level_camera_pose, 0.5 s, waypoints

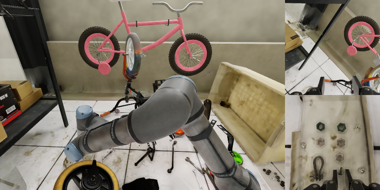R -331 677 617, -19 97 14, 98 20 -3, 16. L -384 -31 515, -18 55 82, 69 -52 50, 48. Camera 705, 0 45 89, 100 0 0
R417669404481597514598520497016 L404492379482555582569448550048

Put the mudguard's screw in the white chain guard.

R430642397481597514598520496016 L404492378483555582569448550048
